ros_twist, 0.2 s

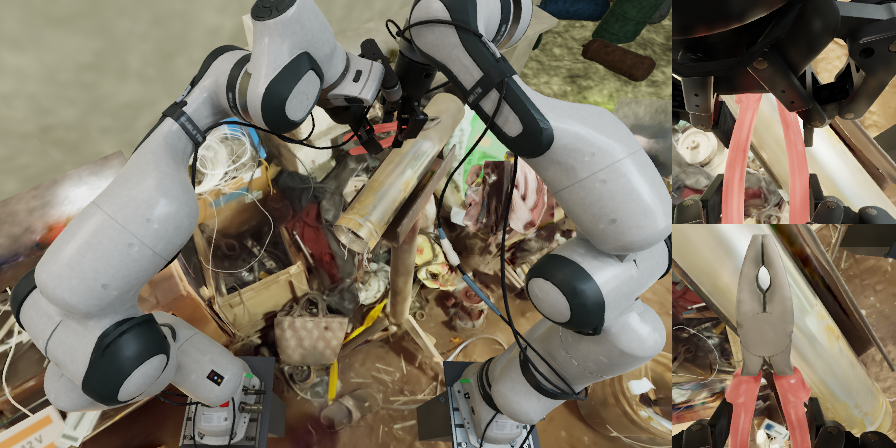R 402 -50 609, -15 19 -97, -93 -35 8, 57. L 387 -10 612, 18 -43 -88, -94 -34 -3, 60. Camera -163 50 1195, 51 1 -86, 2 -100 0

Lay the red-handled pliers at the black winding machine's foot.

right_twist: {linear: {x: 0.000, y: 0.000, z: 0.000}, angular: {x: 0.00, y: 0.00, z: 0.01}}
right_gripper: {position: 0.072}
left_twist: {linear: {x: 0.008, y: -0.006, z: 0.004}, angular: {x: -0.01, y: -0.05, z: 0.00}}
left_gripper: {position: 0.020}
